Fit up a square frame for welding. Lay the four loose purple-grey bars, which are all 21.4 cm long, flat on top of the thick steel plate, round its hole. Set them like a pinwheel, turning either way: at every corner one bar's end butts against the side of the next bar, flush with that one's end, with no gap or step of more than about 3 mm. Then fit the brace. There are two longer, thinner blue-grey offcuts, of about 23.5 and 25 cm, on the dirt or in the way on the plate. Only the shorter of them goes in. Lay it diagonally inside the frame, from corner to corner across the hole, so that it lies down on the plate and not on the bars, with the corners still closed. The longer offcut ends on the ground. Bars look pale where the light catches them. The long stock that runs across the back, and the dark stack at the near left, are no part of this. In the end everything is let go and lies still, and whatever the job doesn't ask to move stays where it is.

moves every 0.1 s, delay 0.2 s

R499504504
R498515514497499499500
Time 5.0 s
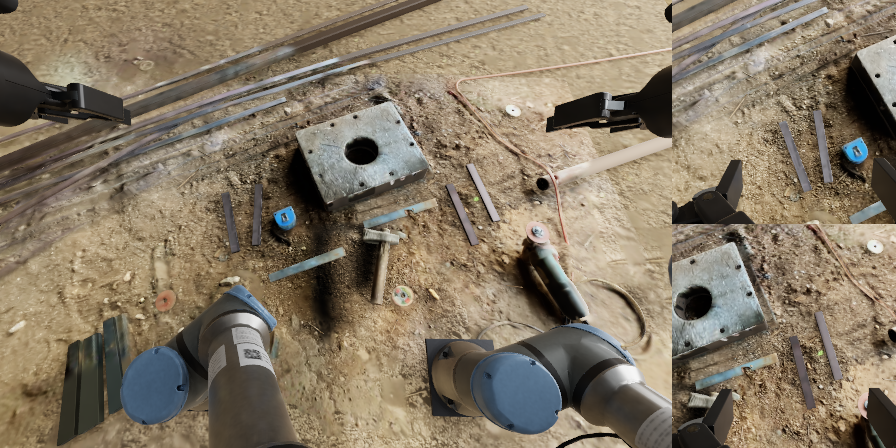C568 R589585324499587549600502500088 L413582326501587549600500497087

R496533528494498497500
R495553539491496496500
R496571546489495496500
R499588547486494496500
R503601544485494496500
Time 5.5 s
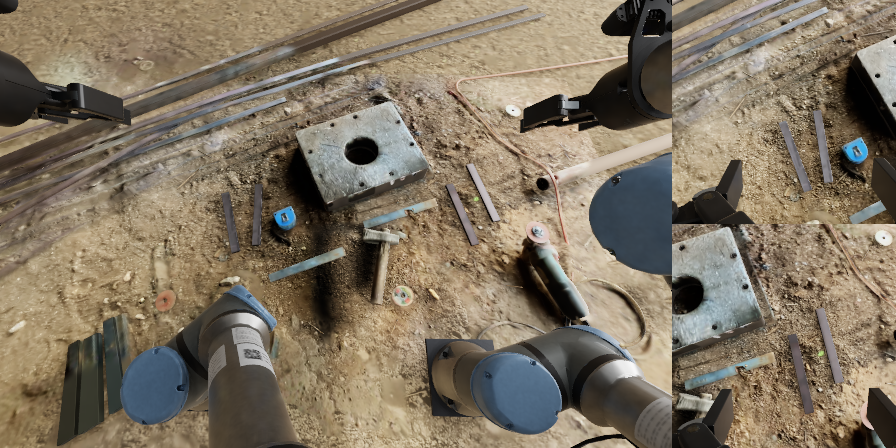C568 R588598334500591542600498503088 L413582326501587549600500497087

R507611535484494497500
R511616525484494498500
R513616513484494499500
R514610502486494500500
R514599493487494501500
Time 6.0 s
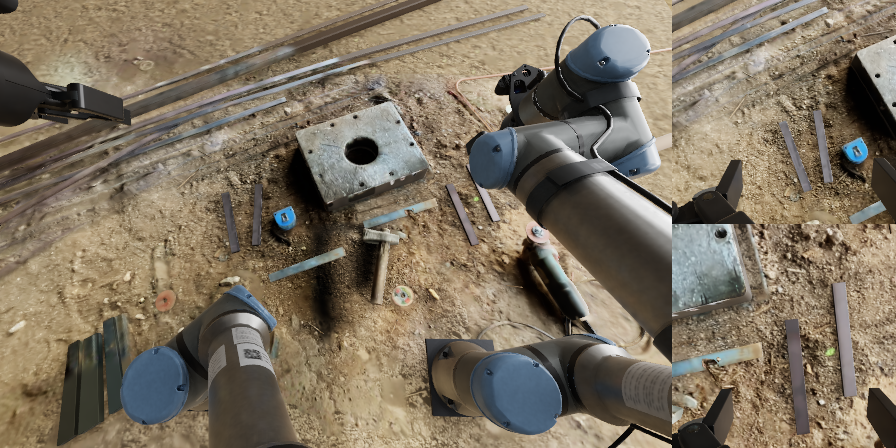C568 R590641351502598521599495512088 L413582326501587549600500497087

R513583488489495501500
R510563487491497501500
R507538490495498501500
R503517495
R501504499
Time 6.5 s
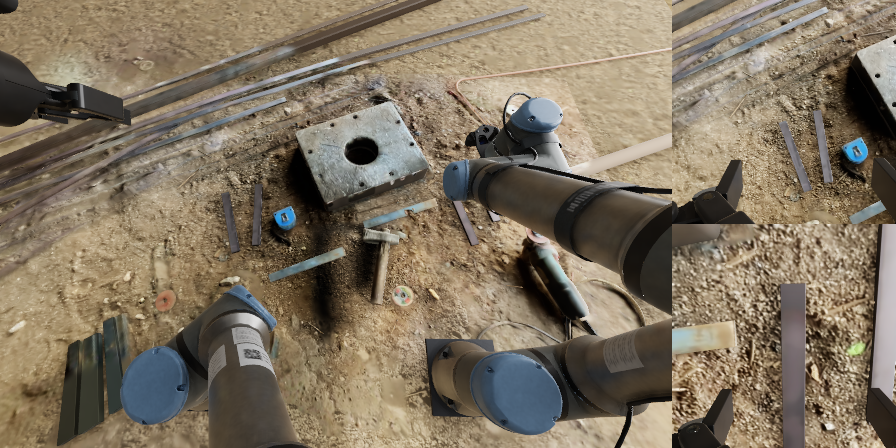C568 R595684348500600502598499521088 L413582326501587549600500497087

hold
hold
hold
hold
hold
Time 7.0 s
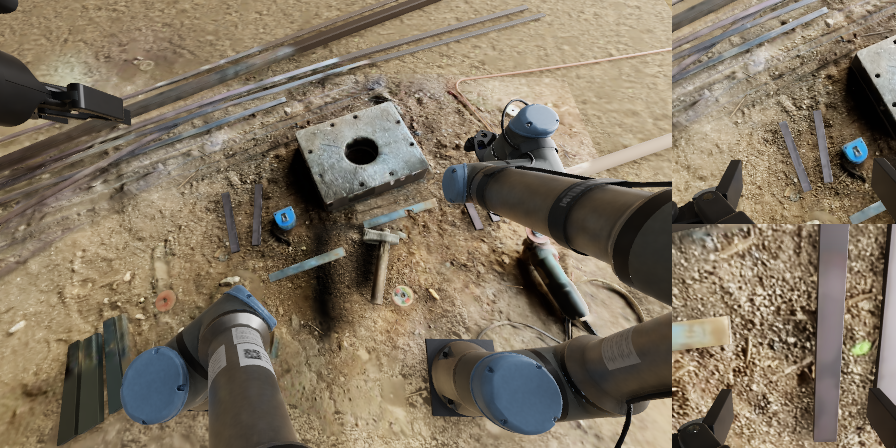C568 R596688347500600500598500522088 L413582326501587549600500497087

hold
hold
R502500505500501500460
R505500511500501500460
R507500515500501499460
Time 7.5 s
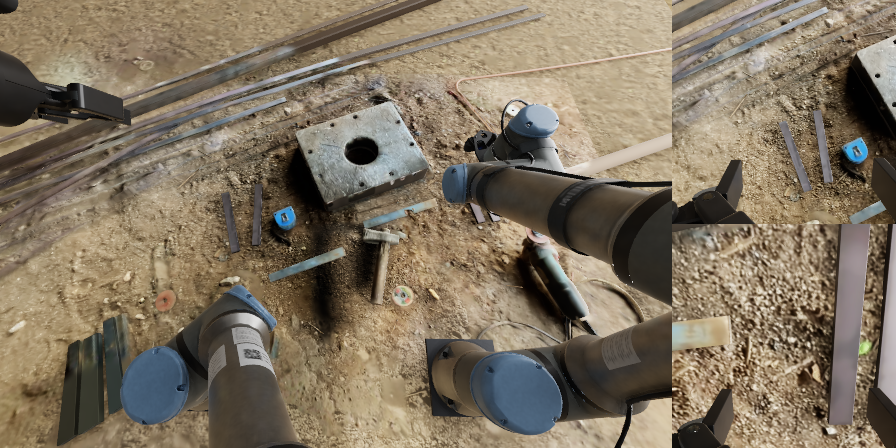C568 R596688347500600500598500522088 L413582326501587549600500497087

R507500515500500499462
R507500514500500500477
R507500514500500500486
R506500512
R504500509
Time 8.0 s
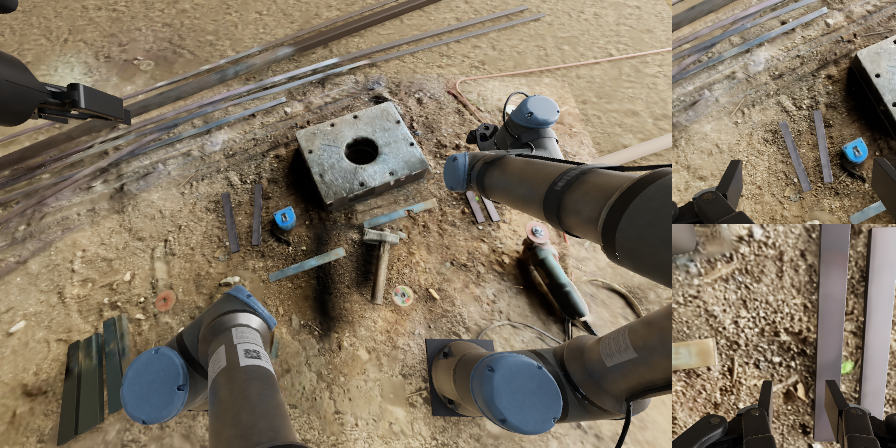C568 R599688354500600500598500521035 L413582326501587549600500497087

R504500507
R504500508
R505500509
R504500508
R504500507
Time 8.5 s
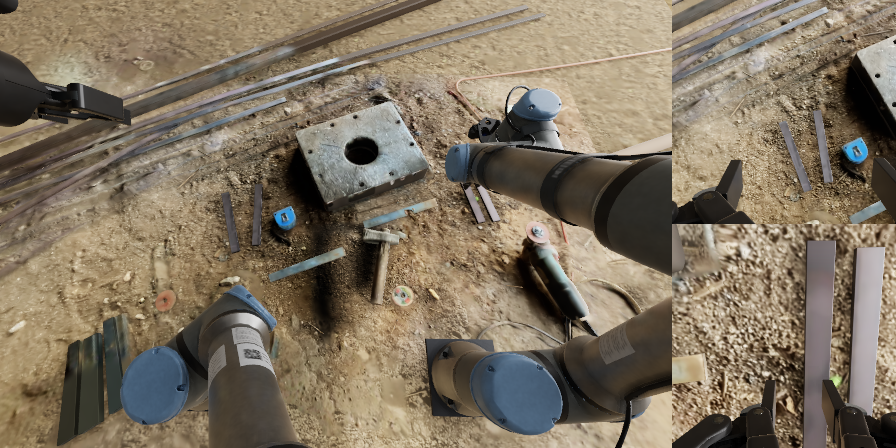C568 R601688357500600500598500521034 L413582326501587549600500497087

R503500506
R503500506
R503500505
R503500505
R503500504
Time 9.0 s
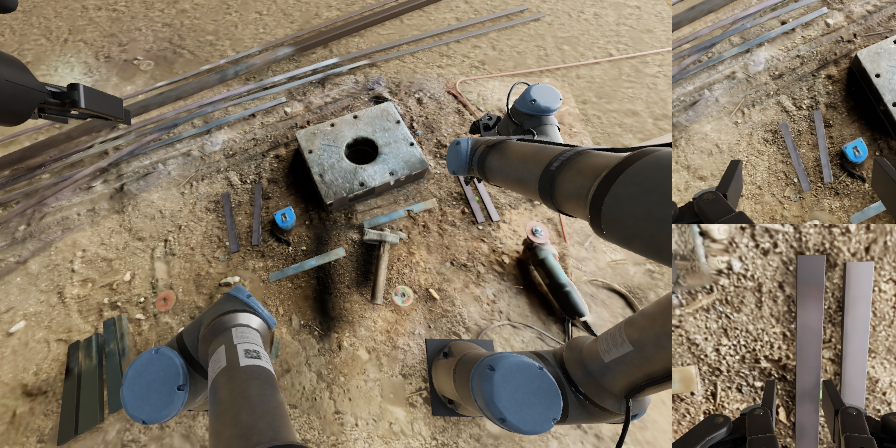C568 R602688361500600500598500521034 L413582326501587549600500497087

R502500504
R502500504
R502500503
R502500503
R502500502
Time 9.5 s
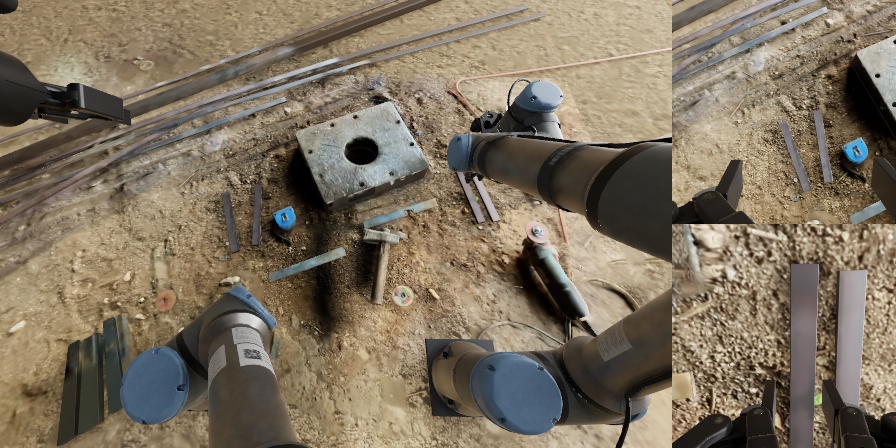C568 R603688363500600500598500521034 L413582326501587549600500497087

R501500503
R502500502
R501500503
R502500502
R501500503
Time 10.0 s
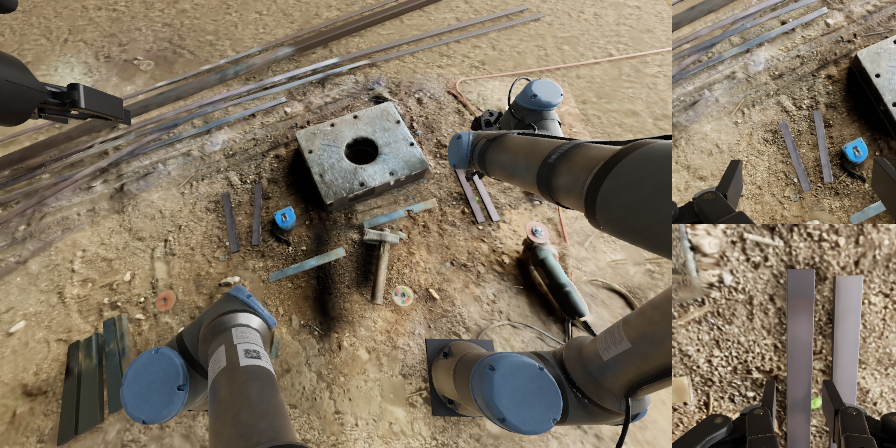C568 R604688364500600500598500521034 L413582326501587549600500497087

R502500503
R501500503
R502500502
hold
hold
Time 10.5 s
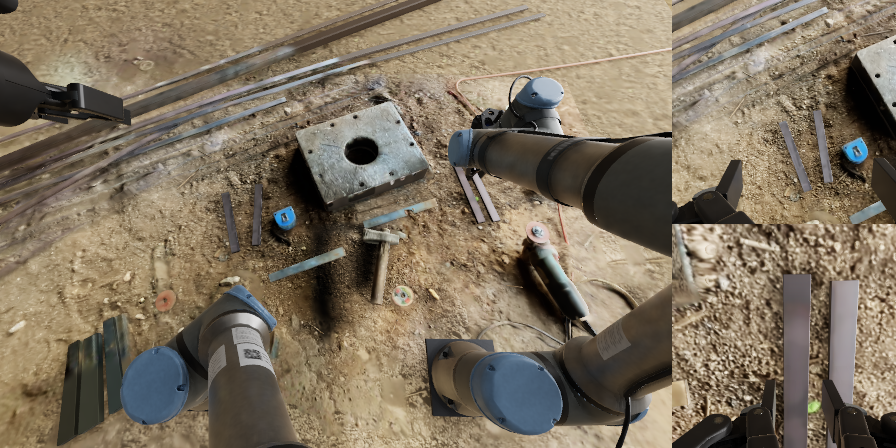C568 R604688365500600500598500521034 L413582326501587549600500497087

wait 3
R500505501
R500512500
R500516501
R500517499
R500515499
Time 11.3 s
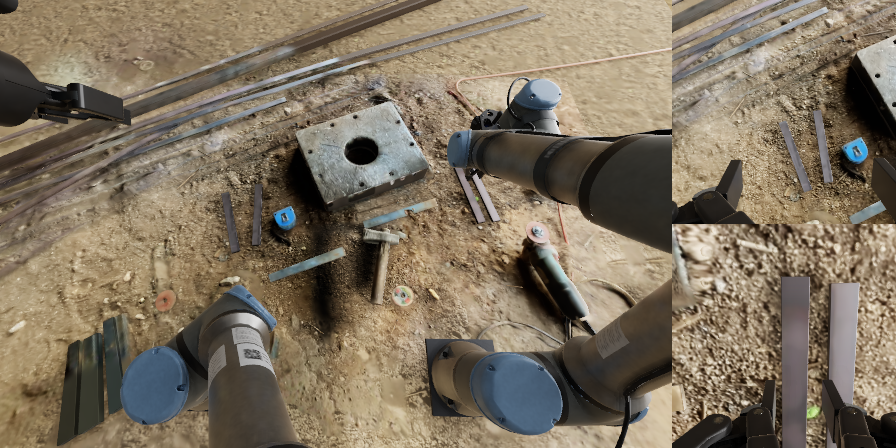C568 R605690366500600500598500521034 L413582326501587549600500497087

R500516499
R500516499
R500517499
R500517499
R500515499
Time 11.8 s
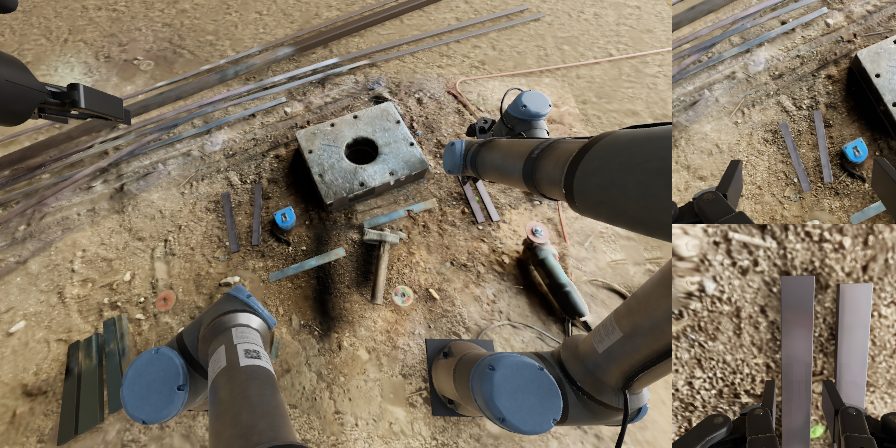C568 R605698366500600500598500521034 L413582326501587549600500497087

R500512499
R500509499
R500506499
R500503499
hold
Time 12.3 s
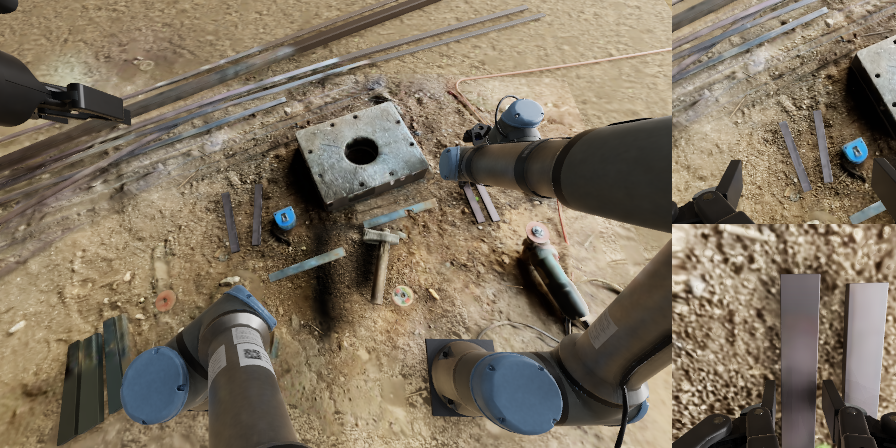C568 R605703366500600500598500521034 L413582326501587549600500497087

hold
R500499499500500500467
R500498499500500500467
R500497499500500500468
R500497500500500500475
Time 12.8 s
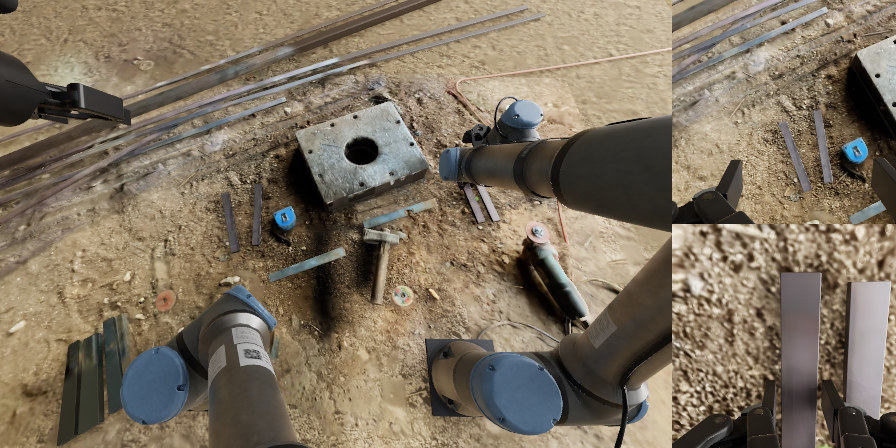C568 R605703366500600500598500521029 L413582326501587549600500497087

R500491500500500500475
R500486501500500500475
R500481502
R500482502
R500482501
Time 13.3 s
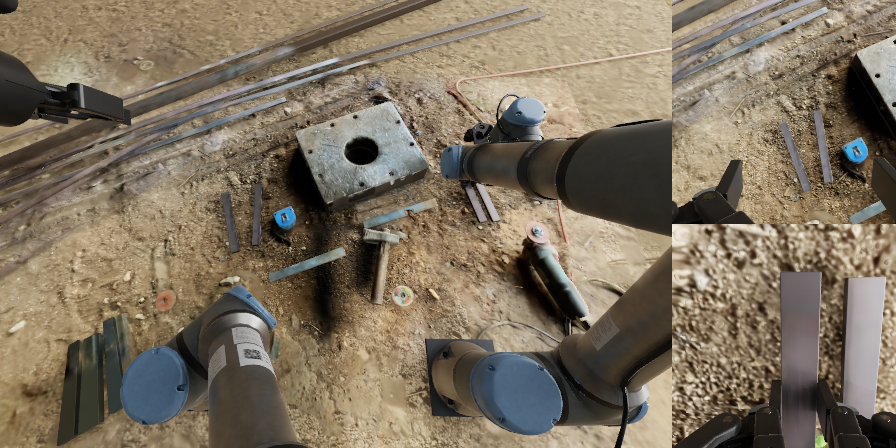C568 R605701365500600499598500521025 L413582326501587549600500497087

R500484502
R500483502
R500483502
R500481501
R500481502
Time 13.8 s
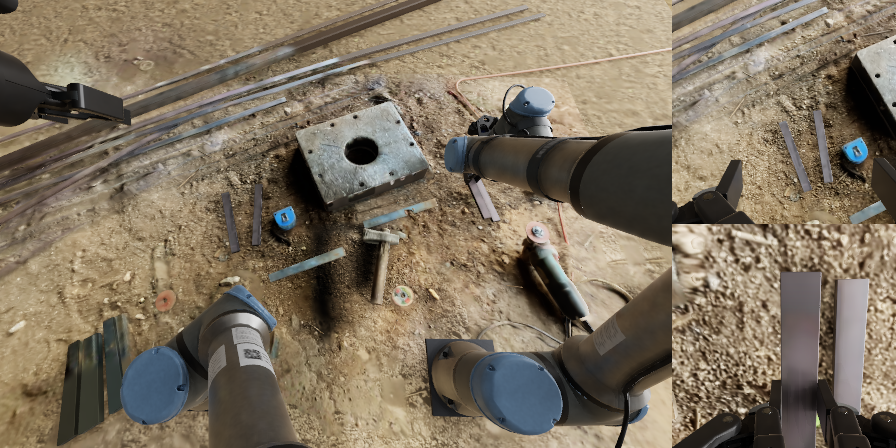C568 R605694365500600499598500521025 L413582326501587549600500497087

R500481502
R500484502
R500490501
R500495501
R500497501
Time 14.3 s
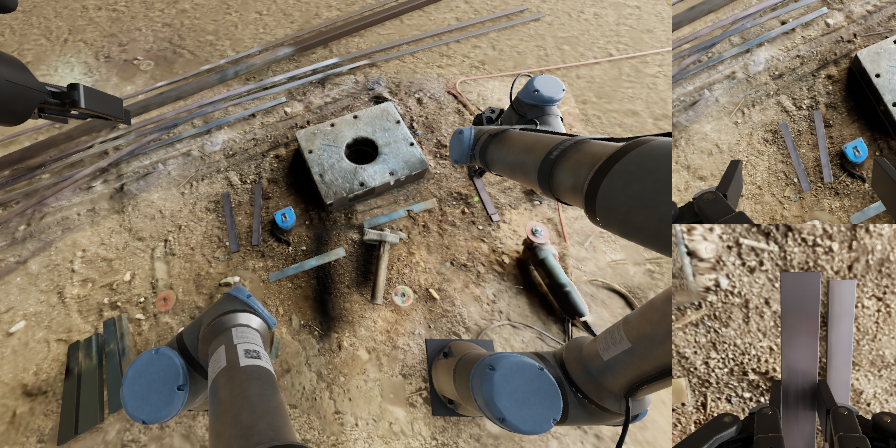C568 R605687365500600499598500521025 L413582326501587549600500497087

R500498501
R500498501
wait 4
R498500503500499500490
R491499511500494500490
R481498522500487500490
R469498532499480500490
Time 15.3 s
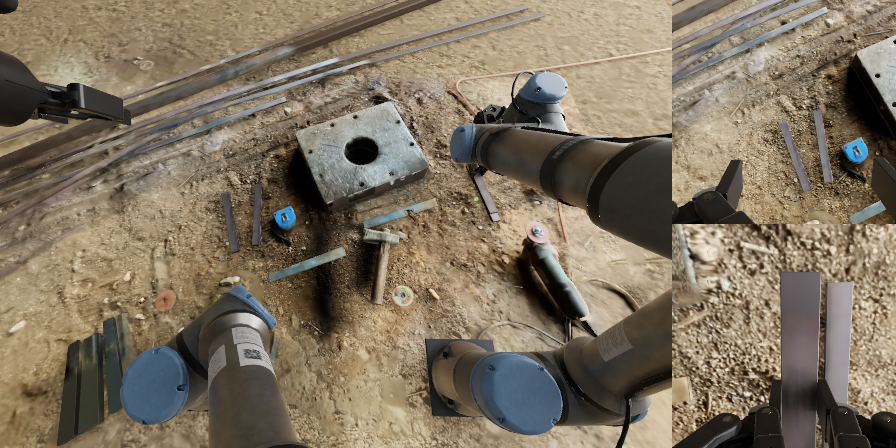C568 R604685366500600500598500522025 L413582326501587549600500497087

R459498540499474500490
R449497546499469500490
R440497549500465500490
R431497550500462500490
R423498549500459500490
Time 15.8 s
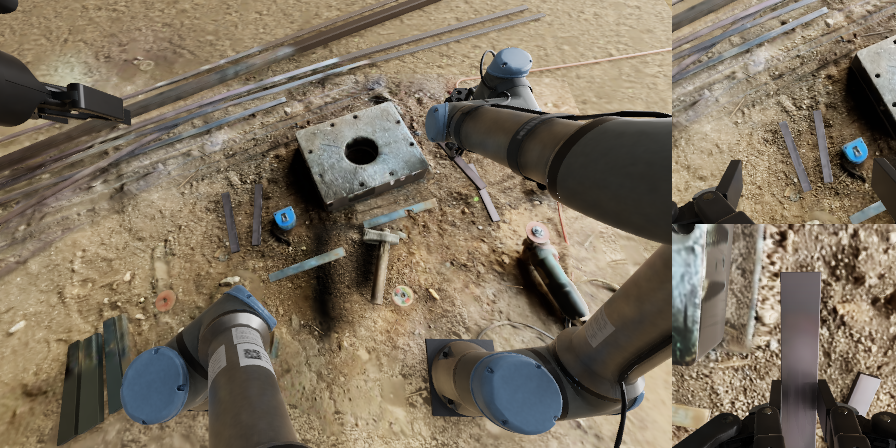C568 R588683383501600500583500556025 L413582326501587549600500497087

R417498546499458500490
R413498541499458500490
R411499534499458500490
R412500528500459500490
R416501521500462499490
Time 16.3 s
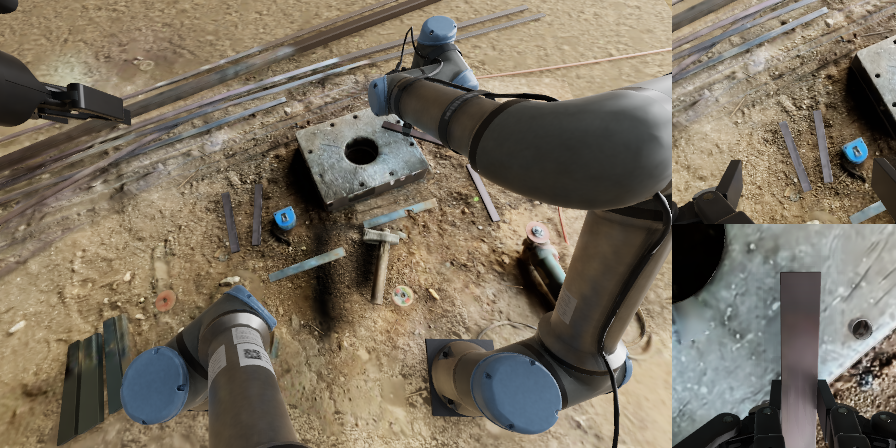C568 R551681405500600500532500595025 L413582326501587549600500497087

R422501516500466499490
R431501510499470499490
R443502506499475500490
R457502503499482500490
R473502501500489500490
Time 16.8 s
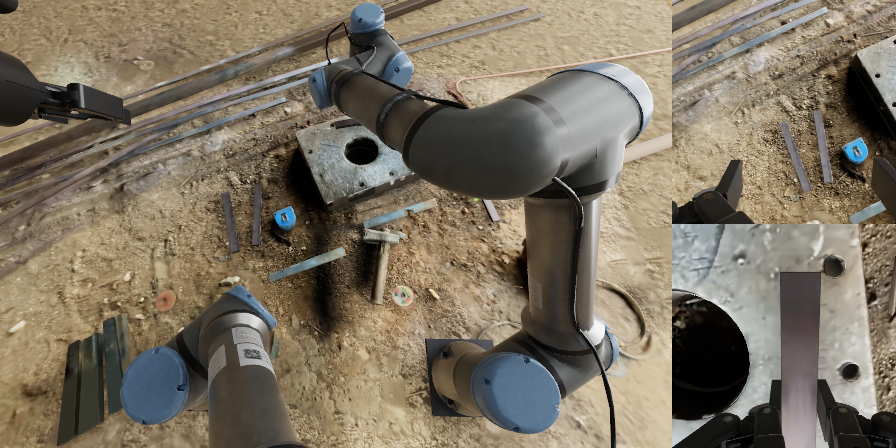C568 R516681413501600500476500597025 L413582326501587549600500497087

R488502500500495500490
R497503499
R499503500
R500503499
R500503499
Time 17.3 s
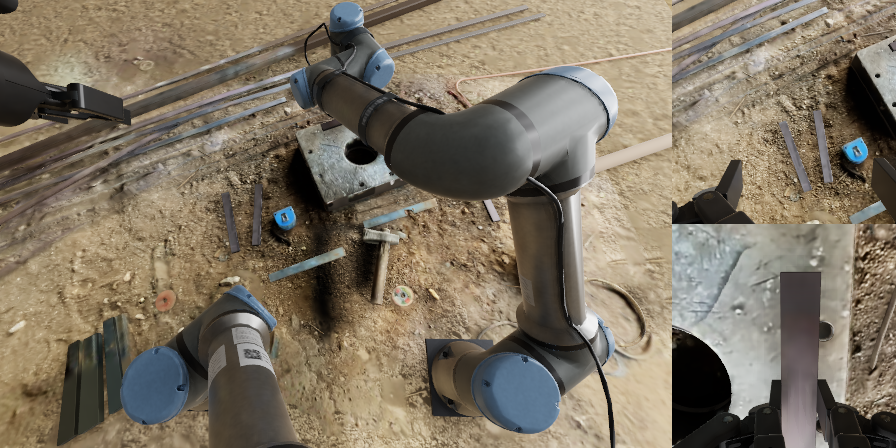C568 R507680414501600500463500593025 L413582326501587549600500497087

hold
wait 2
R500506500
R500512500
R500515500
R500511500
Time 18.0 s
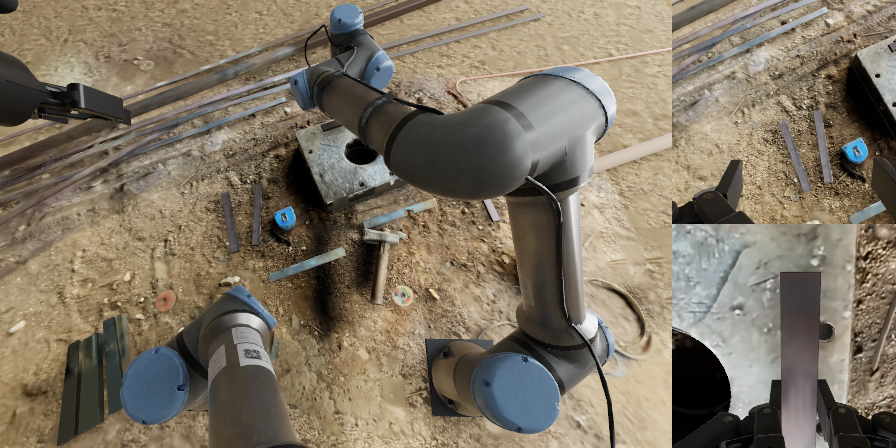C568 R507681414501600500463500593025 L413582326501587549600500497087

R500506500
R500503500
hold
hold
hold
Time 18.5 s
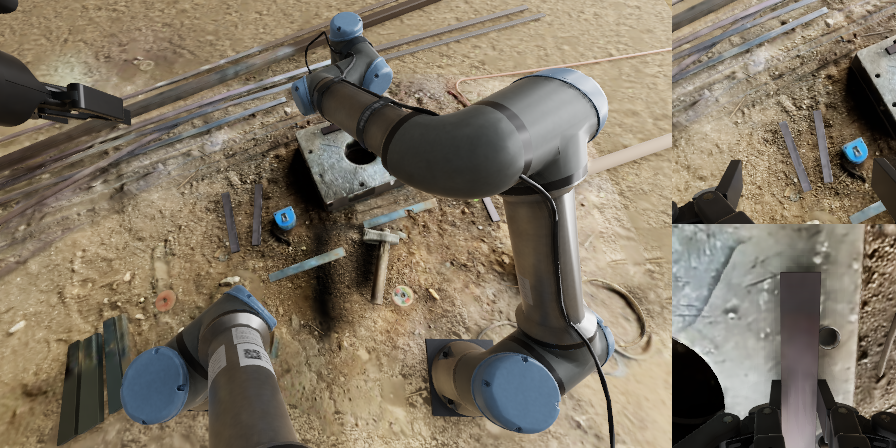C568 R507686414501600500463500593025 L413582326501587549600500497087

R500499499500500500523
R500499499500500500523
R500493500500500500523
R500486500500500500517
R499481500
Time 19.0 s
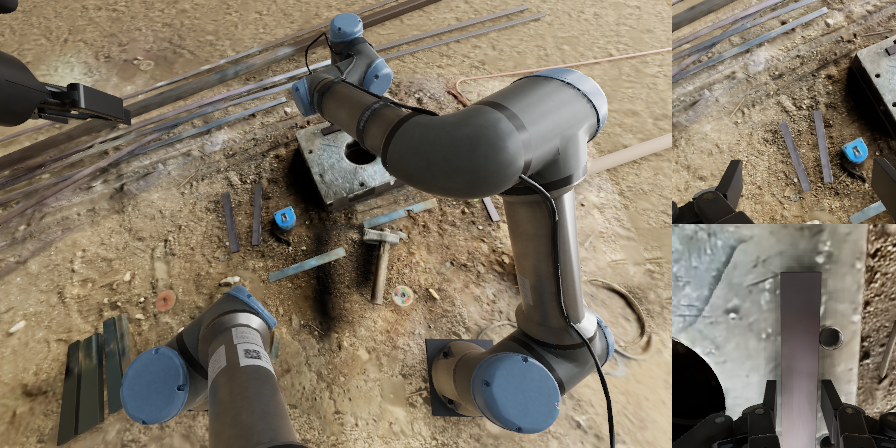C568 R507686414501600500463501593038 L413582326501587549600500497087

R499481501
R499482501
R500482501
R500481500
R500485501
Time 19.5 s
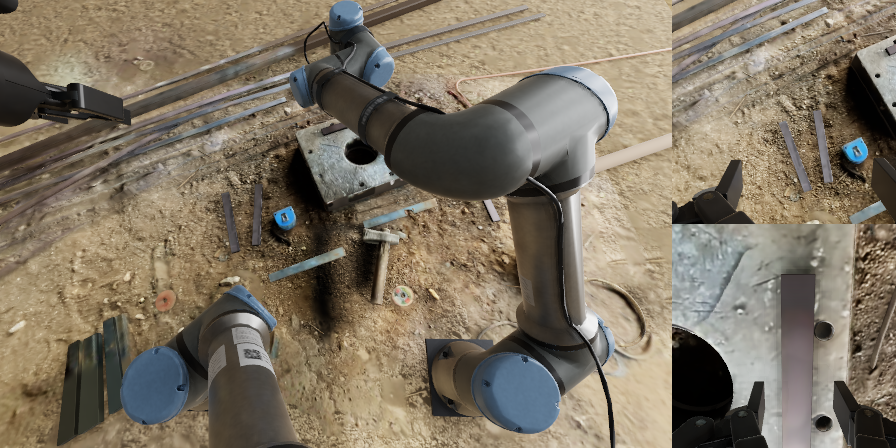C568 R507680414501600500463501593049 L413582326501587549600500497087

R500491500
R500497501
hold
hold
hold
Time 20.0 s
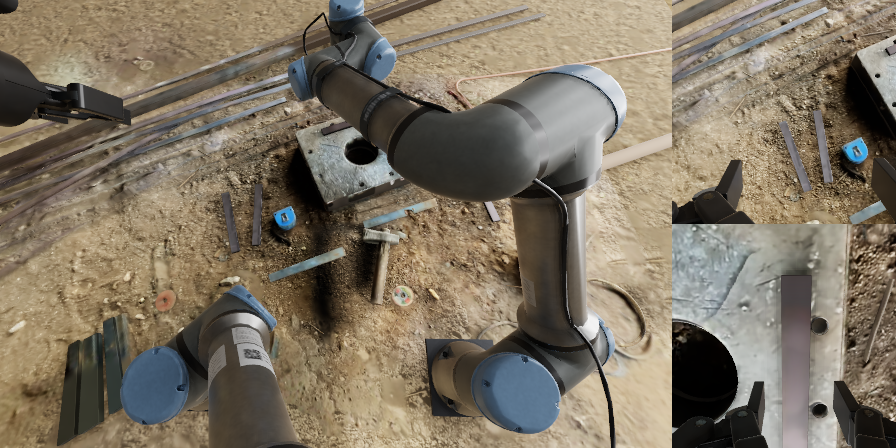C568 R507675414501600500463501593049 L413582326501587549600500497087

R505500500500502500500
R518501500500507500500
R537503500500515500500
R557505498500522500500
R573507495500528500500
R586509489501533500500
R595510483501538500500
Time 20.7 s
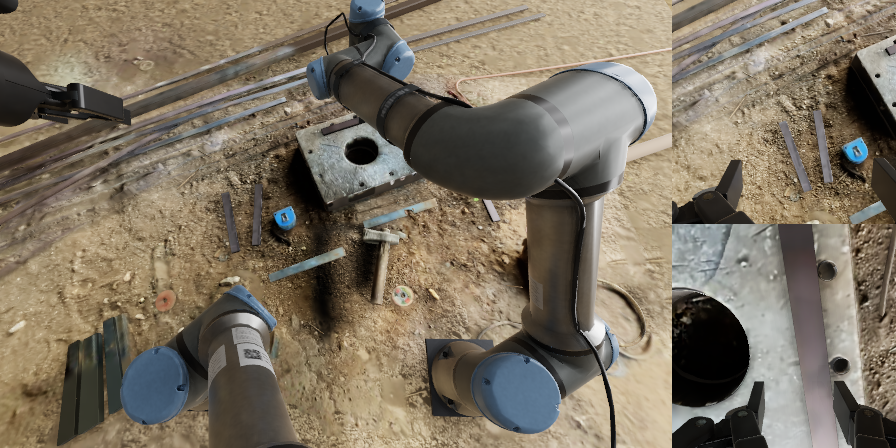C568 R521676414501600499483501598049 L413582326501587549600500497087

R602511474501541500500
R604511467500543500500
R603511458500544501500
R598511452500544501500
R591511446501543500500
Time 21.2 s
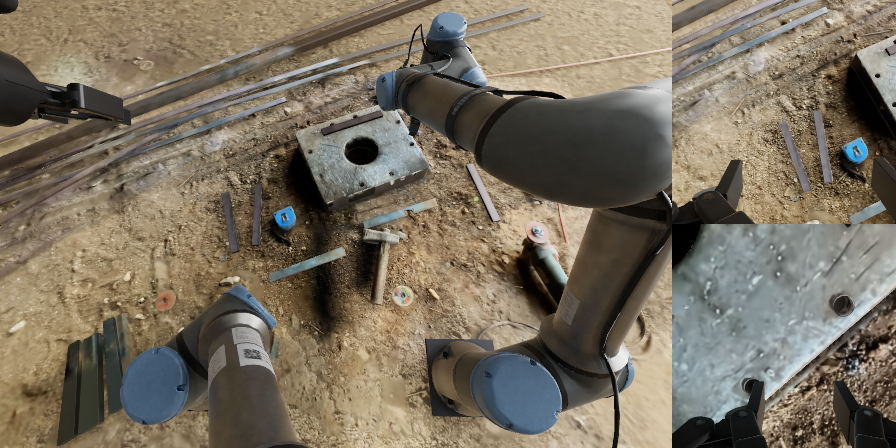C568 R566681403501600500544500590049 L413582326501587549600500497087

R581511444501540500500
R571510445500537500500
R559509449500532500500
R546507455500527500500
R534505464501520500500
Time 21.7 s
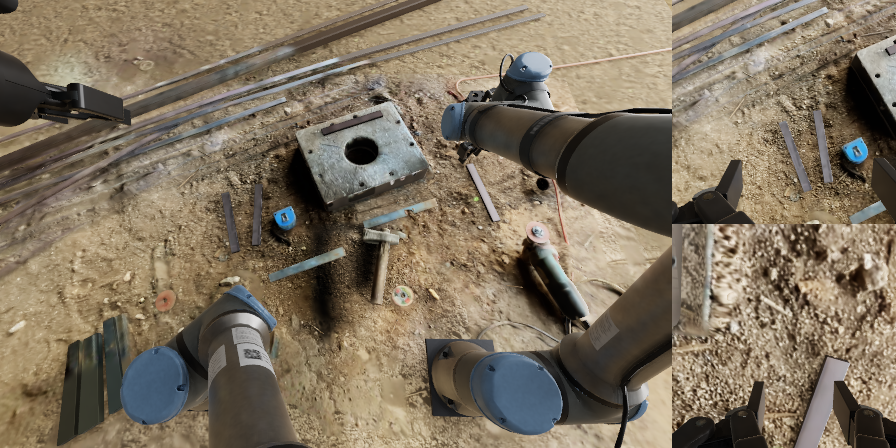C568 R604686378500600500589500546049 L413582326501587549600500497087

R521503478500513500500
R508502490500506500500
R502501498
hold
hold
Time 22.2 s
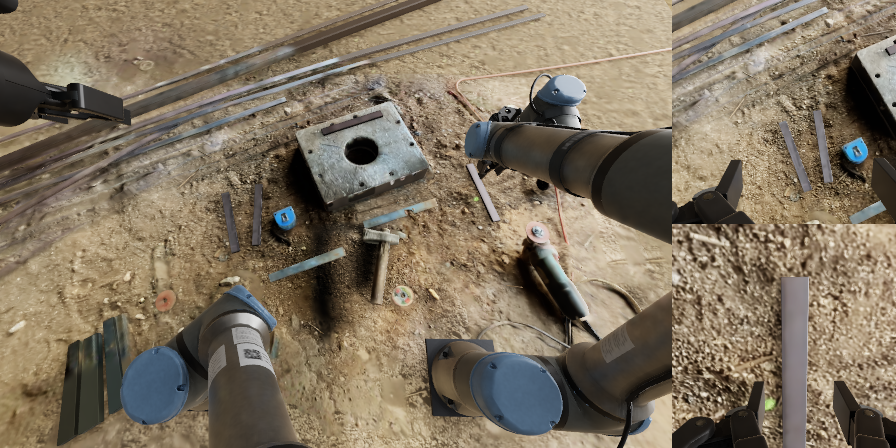C568 R616688367500600500597500523049 L413582326501587549600500497087

hold
R500505500500500500489
R500511500500500500489
R500517499500500500490
R500518499
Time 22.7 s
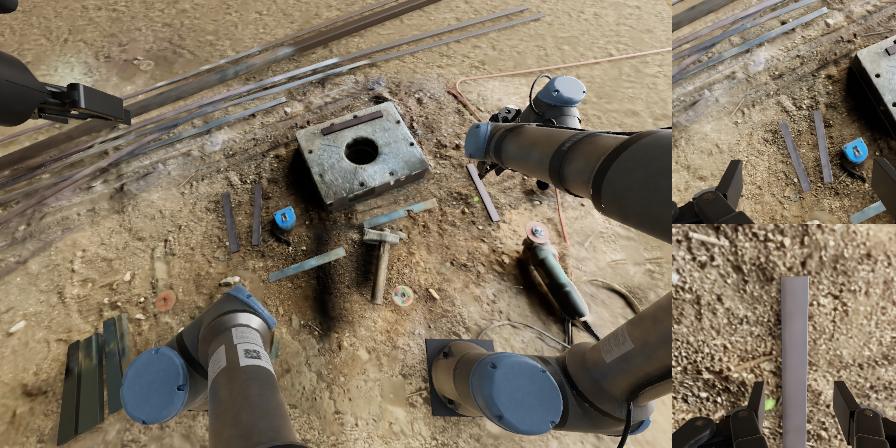C568 R616689367500600500597500522043 L413582326501587549600500497087

R500516499
R500516499
R500517498
R500518498
R500517499
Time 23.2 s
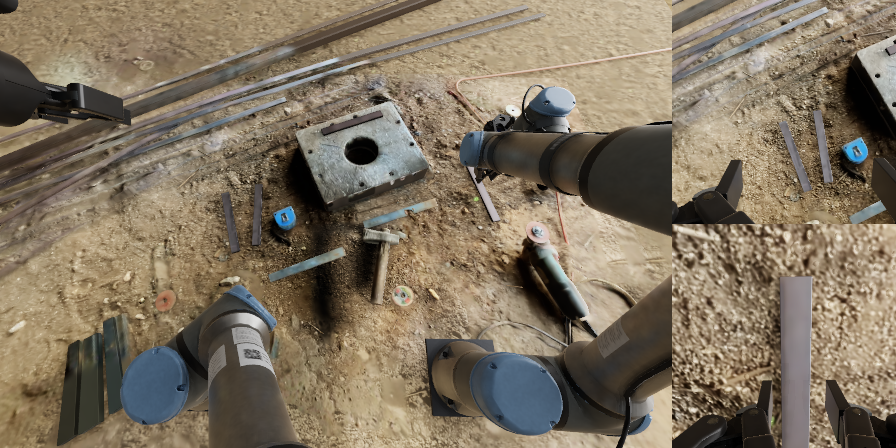C568 R616696367500600500597500522038 L413582326501587549600500497087

R500515499
R500512499
R500510498
R500506498
R500504499
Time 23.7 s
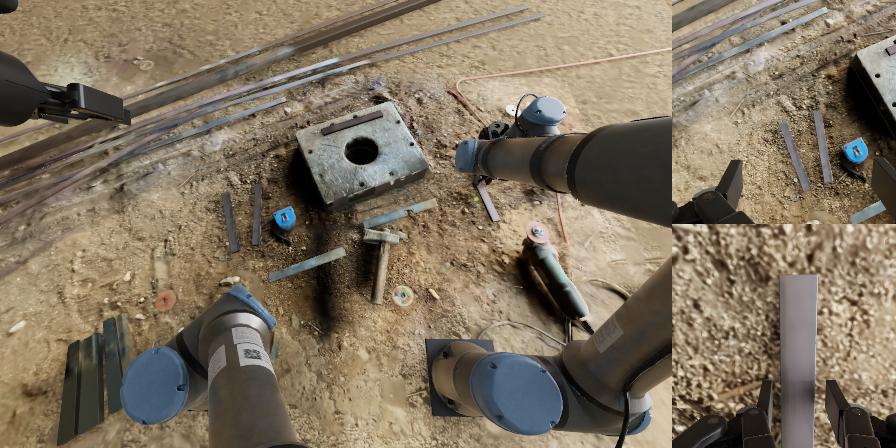C568 R616702367500600500597500522038 L413582326501587549600500497087

hold
hold
R500499499499500500462
R500498499499500500462
R500498500499500500463
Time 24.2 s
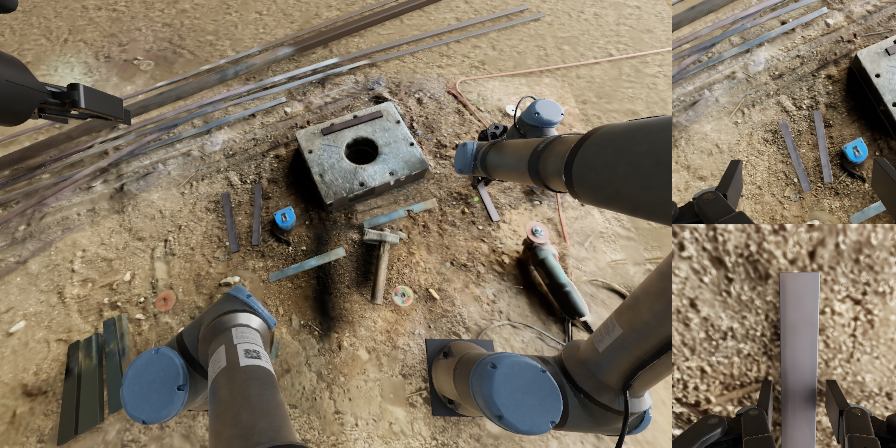C568 R616704366500600500597500522038 L413582326501587549600500497087

R500497501500500500475
R500492501500500500475
R500486500500500500475
R500482501
R500482501
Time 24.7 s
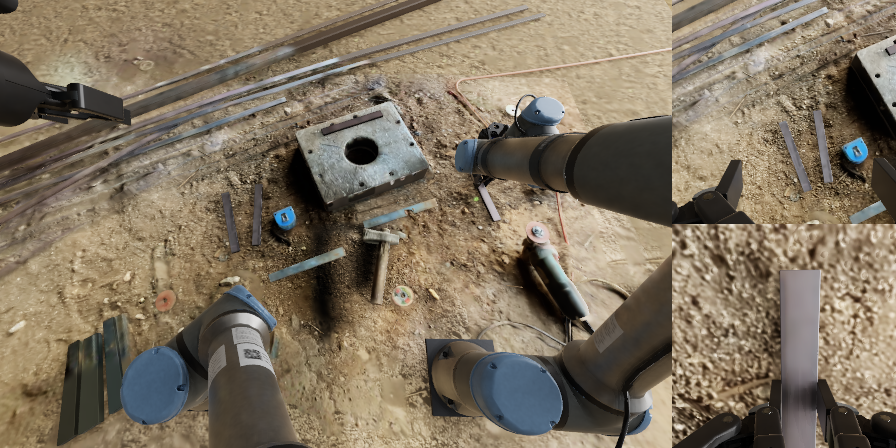C568 R616702366500600499597500522025 L413582326501587549600500497087

R500484501
R500484501
R500483501
R500482501
R500482501
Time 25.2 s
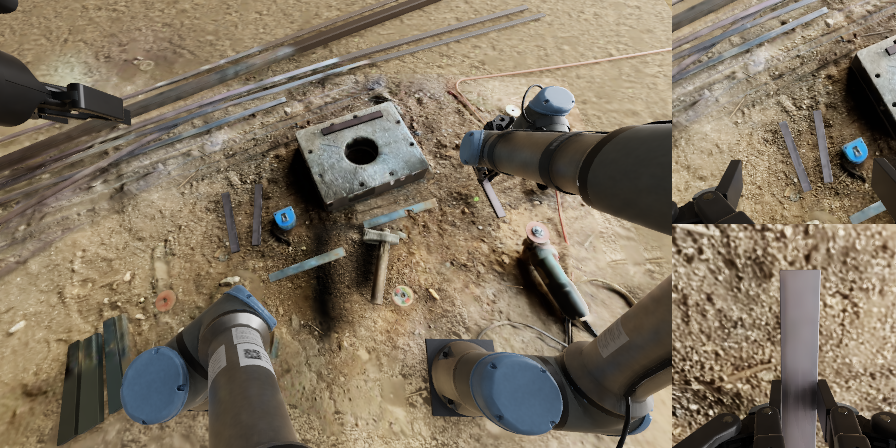C568 R616696366500600499597500522025 L413582326501587549600500497087

R500483501
R500489501
R500495500
hold
hold
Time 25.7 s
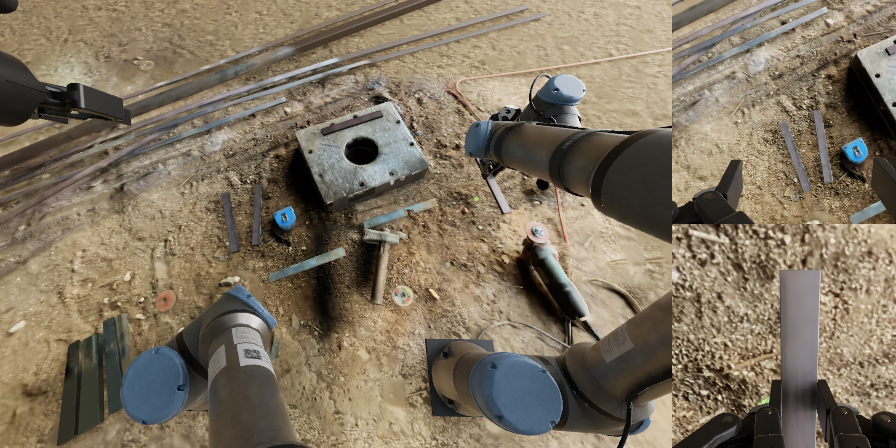C568 R616688366500600499597500522025 L413582326501587549600500497087

R487498512501499500490
R452493539501496500490
R403488570500493500490
R359485583499491500490
R399491553500494500490
R394491541500495500490
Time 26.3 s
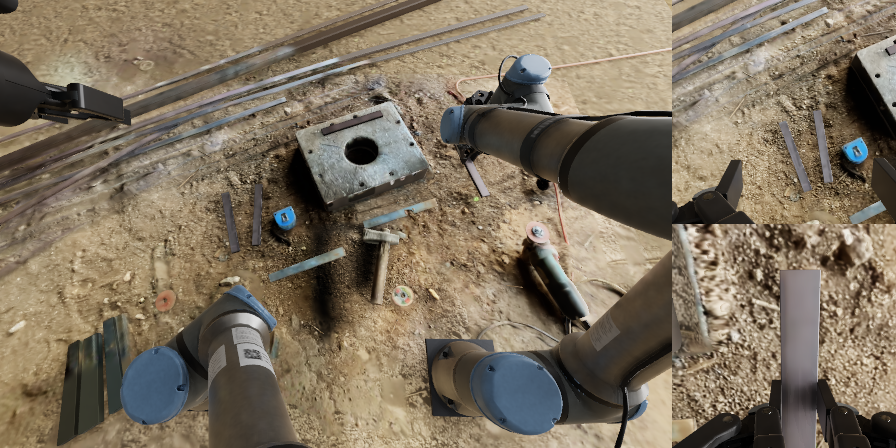C568 R601686379500600500596500526025 L413582326501587549600500497087

R395491530500495500490
R388490530500494500490
R449497509
R487500502
hold
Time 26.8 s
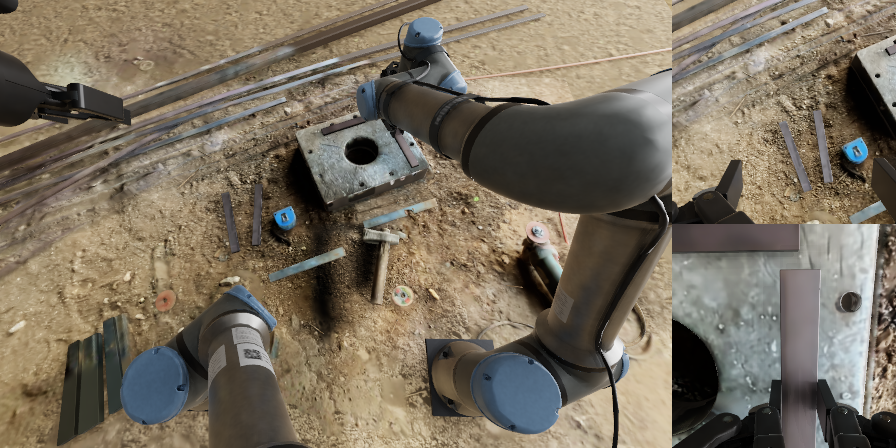C568 R547681400500600500593500536025 L413582326501587549600500497087

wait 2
R500507502
R499512503
R499515504
R499510504
R499507504
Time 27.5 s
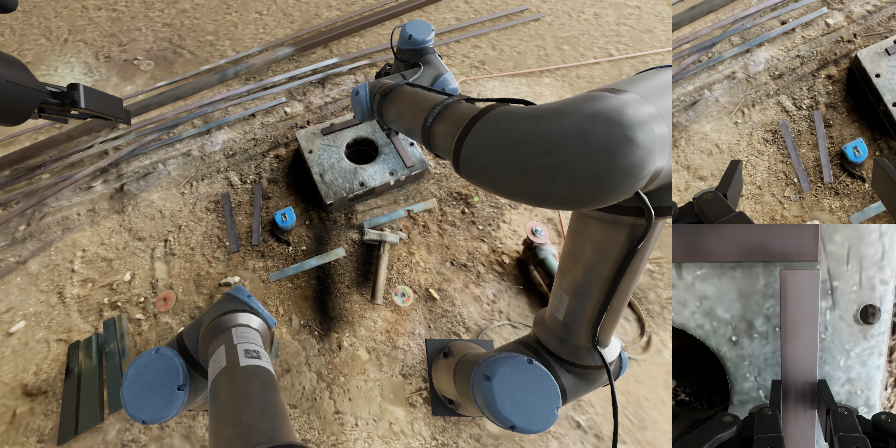C568 R544683401500600499593500537025 L413582326501587549600500497087

R499503503
hold
hold
hold
R500499500500500500523
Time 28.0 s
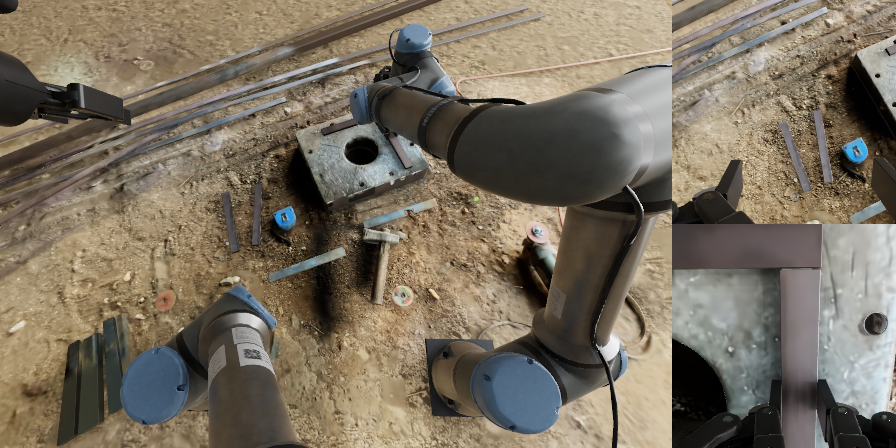C568 R543686402500600499593500537025 L413582326501587549600500497087

R500498500500500500523
R500493500500500500523
R500487500500500500517
R500482500
R500482500
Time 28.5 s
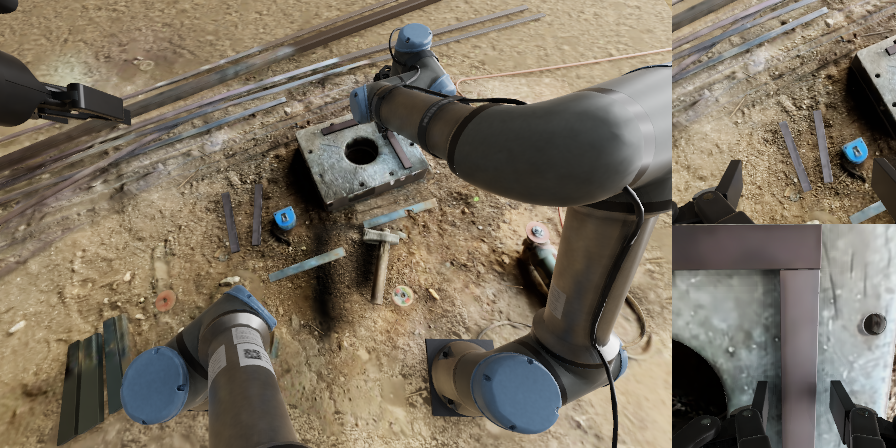C568 R543685402500600499593500537046 L413582326501587549600500497087

R500482500
R500482500
R500482499
R500487499
R500493499
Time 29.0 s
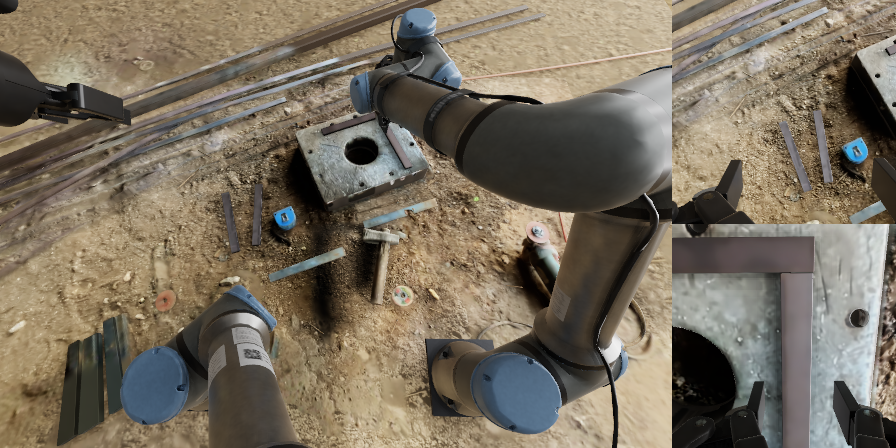C568 R543677403500600499593500537049 L413582326501587549600500497087

R500497500
hold
hold
hold
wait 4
R512495496500502500500
